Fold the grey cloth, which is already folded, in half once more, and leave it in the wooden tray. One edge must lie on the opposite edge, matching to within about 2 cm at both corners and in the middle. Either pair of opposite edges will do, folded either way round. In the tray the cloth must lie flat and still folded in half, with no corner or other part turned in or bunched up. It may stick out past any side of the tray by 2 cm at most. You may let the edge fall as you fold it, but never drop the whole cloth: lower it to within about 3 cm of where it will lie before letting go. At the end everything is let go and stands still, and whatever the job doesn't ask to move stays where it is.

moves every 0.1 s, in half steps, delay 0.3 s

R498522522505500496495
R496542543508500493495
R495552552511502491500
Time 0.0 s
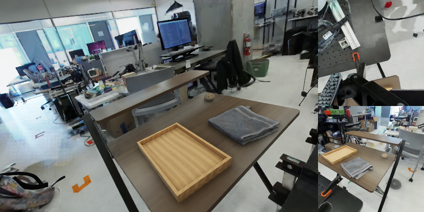C524 R547481283496594465412480457089e643398234

R494564565513502488494
R494570571514502486494
R495574578516502485500
R496558564513502488500
R494556565513502488494
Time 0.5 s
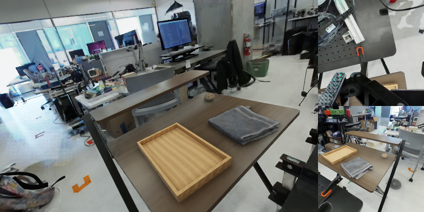C524 R546487289499595469411485456080e639396238

R492556570514504488494
R490560577518504486495
R490548565514504488500
R488552565513504488494
R487554570514504488494
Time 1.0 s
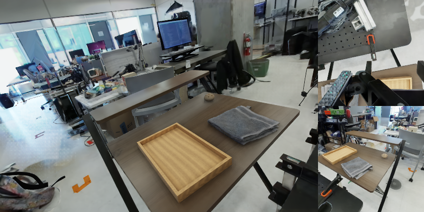C524 R546499300505597477410494456071e631394245

R487562581516504487500
R490550565513504488500
R488554565513504488494
R487556570514504488494
R487562579516504487500
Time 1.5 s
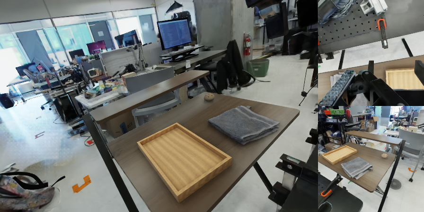C524 R545510311512598485410504457065e622393253

R488550565513502488500
R486554566511502489494
R484556571513504488494
R485562580514504488500
R485552564511504491500
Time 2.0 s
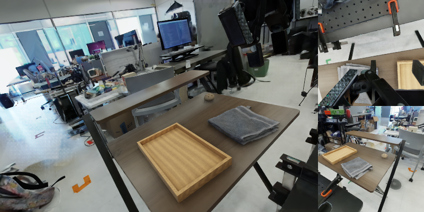C524 R544520321519598492410514458058e614395264

R484556567511504491494
R486558572513504490494
R486564581517504489500
R488554567513504490500
R487558570513504490494
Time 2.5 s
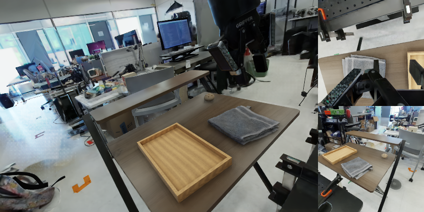C524 R542530331525597498411522460049e606398275

R486560572513504490494
R485564580517502489500
R485554564514502492500
R482560563514502492494
R481562566513502490494
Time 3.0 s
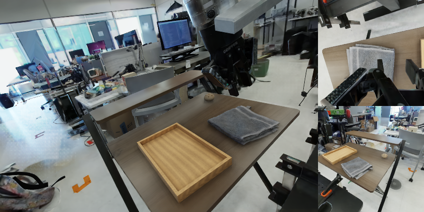C524 R542540342532595505413531463040e598404285

R483568574515502490500
R484556562512502493500
R487566557510502494500
R487570553509502496500
R489570552509502496500
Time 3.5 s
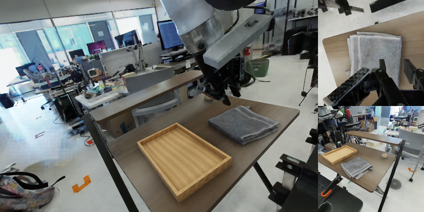C524 R540551352537592511414538465034e591412294

R489568548507502497500
R489546537506500498500
R489538532506500500500
R490530528506500500500
R492528527506500500500
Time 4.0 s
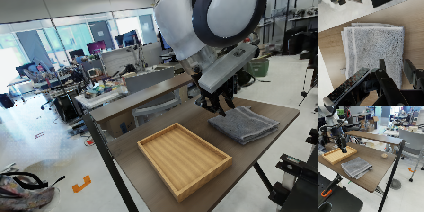C524 R540564359540591512415542467034e584421301

R493526525506500500500
R495524524506500500500
R496522521506500500500
R496520521
R495518519
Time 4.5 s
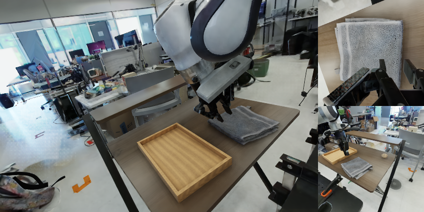C524 R539570362540591512415542467034e582426304

R495516519
R496510517
R496506517
R497502514
R497500514
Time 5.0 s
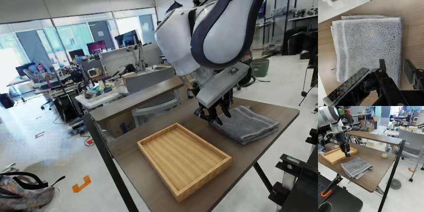C524 R539573363540591513415542467034e580429305

R498498512
R498498512
R497500510
R499500507
hold
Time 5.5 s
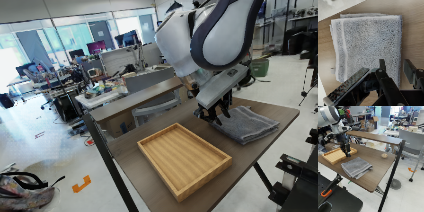C524 R538574364540591513415542468034e580430305

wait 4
R504518494
R506536489
R508552488
R508560488
R505556491
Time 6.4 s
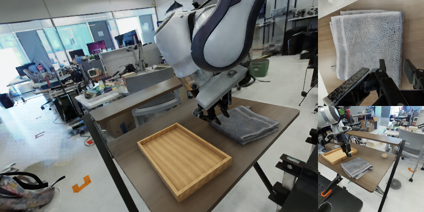C524 R538574365540590515415543469034e579430305

R503548497
R498538501
R497532503
R497522503
R498518501
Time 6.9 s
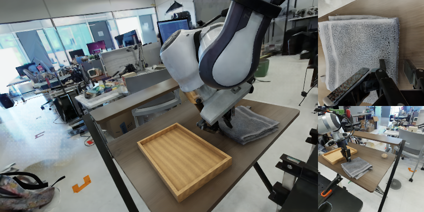C524 R540583363540590515415543468034e577435307

R498518501500498500466
R500516500498498501466
R499516498498500501469
R498518494498500501479
R498520490496500502487
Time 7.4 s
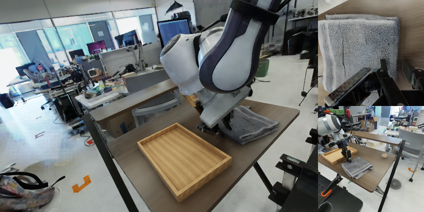C524 R539585364541590516416543468026e576437307

R500522489496500502491
R500504489496498502491
R500484489496498502491
R501450491496494502491
R503416490496492502491
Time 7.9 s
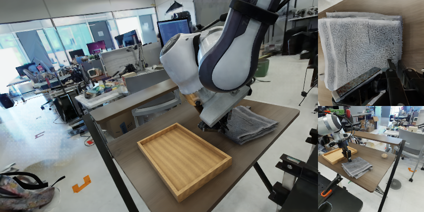C524 R539585365540590516416544468009e576437307

R504382490496490502491
R511358485496488500491
R519346477495490498491
R525344472492490497491
R528352467490490497491
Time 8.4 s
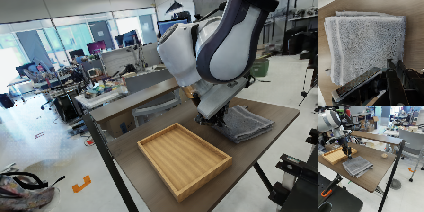C524 R537578367538590519416543467009e578432305

R530360466490490497491
R530400466490494497491
R530436468490496497491
R528468469488498498491
R525486471488498496491
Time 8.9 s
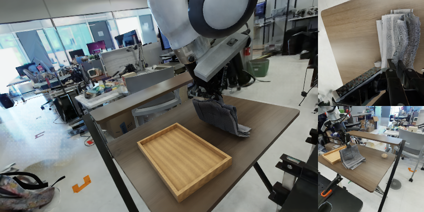C524 R536553368537590523418543463009e584419298

R522492474488498498491
R518490475490498497491
R516486481493500499491
R512486487
R508488493
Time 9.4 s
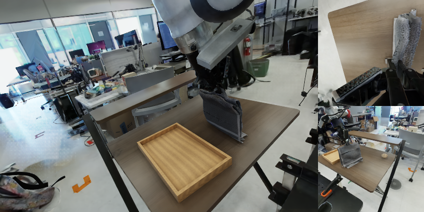C524 R538549366538590521419543461009e587415295

R503494497
hold
hold
R497504503
R497504503
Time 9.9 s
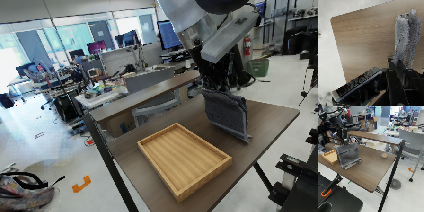C524 R540547364538590519419543460009e589413294

R497504503
R497504503
R497504503
R497504503
R497504503
R497504503
R497504503
R497504503
R497504503
R495502504
R495502504
R495500504
hold
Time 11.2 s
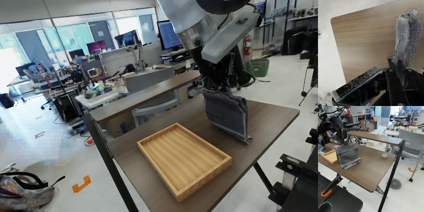C524 R540547363538590519419543460009e589413294

hold
hold
hold
hold
R477498490498498505491
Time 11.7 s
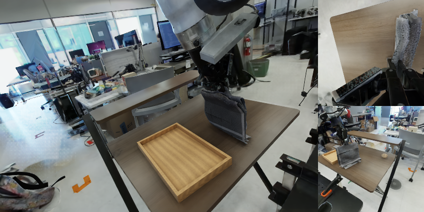C524 R540547364538590519419543460009e589413295

R453496480494496511491
R425496470490494517491
R408496464489492520491
R408496466487490520491
R408502466486490523491
R407506467485492526491
R412510469485492528491
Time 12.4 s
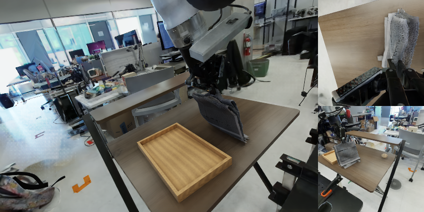C524 R532547361533593517416537459009e588414294

R411516467483494528491
R411522467482494531491
R416522469482494529491
R416530469483494528491
R418536468484496530491
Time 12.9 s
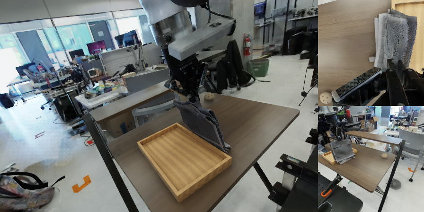C524 R514547353516598509413519455009e586415295

R426536472485496528491
R427542469486496525491
R427546469486494525491
R432542471487494522491
R437540474489496522491
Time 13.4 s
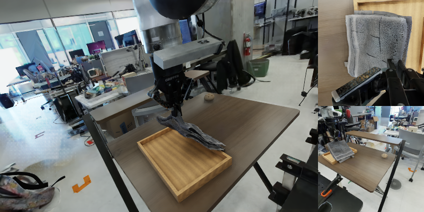C524 R500553346500600500411500454009e584420299

R441536477489496522491
R474526495489496522491
R507518512488496524491
R542516530485496528491
R566516540485496532491
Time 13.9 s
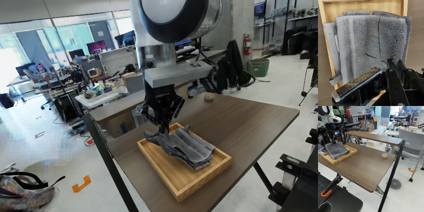C524 R489561340489599494412487454009e582426304

R573522537484496535491
R570528528486496534491
R557534518485496532491
R545536510487496531491
R533540506490496530491
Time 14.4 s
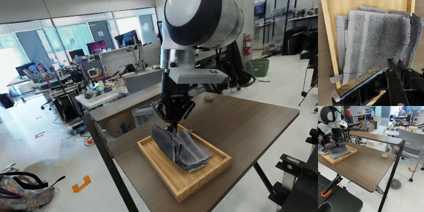C524 R496565347473595485415469456009e592430314

R528542506492496527491
R524544505493498525491
R524546505494498522491
R517536504498498516491
R512526504500498511491
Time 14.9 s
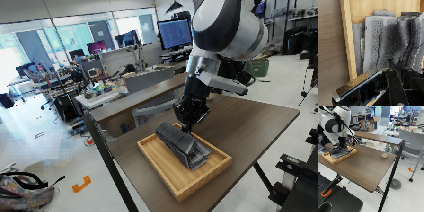C524 R505572351459588476422453459009e606438325

R511520500502496506519
R511520500503496503519
R512518502503496501529
R510510503503498503520
R512480508507498497521
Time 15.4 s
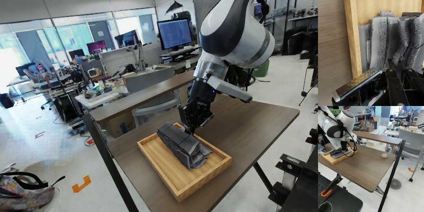C524 R506575351453584474425446461009e612443330

R516450513509498490512
R525416507512498482524
R532388498517498472517
R537362470518500460531
R541346451522500452524
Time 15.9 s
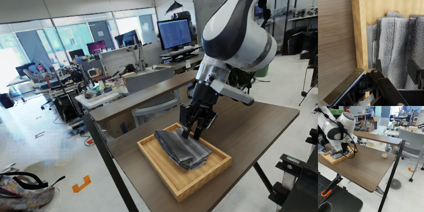C524 R507576353453584475426446460046e612443329

R541350442522500452526
R545360445523502456518
R548402463517504467509
R547442479512504476500
R546474490507504484500
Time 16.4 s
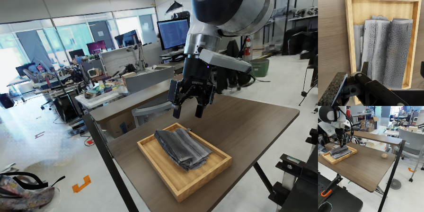C524 R507557349467593482419463454084e605424316

R539492495504504488500
R532496494503502490500
R525494492501502491500
R518490491501502493500
R510486494
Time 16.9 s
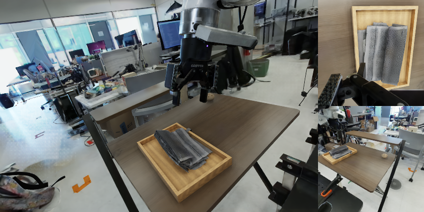C524 R510548347476596488416473453089e603413304

R507488495
R503492497
hold
hold
R498506501
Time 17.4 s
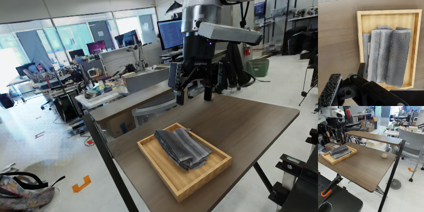C524 R513547346479597489415476454089e603412302

R496506502
R494504502
R494504502
R494504500
R494504502
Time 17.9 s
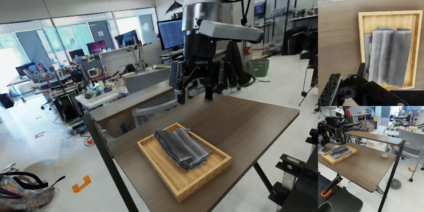C524 R514546345480597489414477454089e603411301

R494504502
R494504502
R494504502
R494502502
R493500505
R495500504
R495498504
R498500501
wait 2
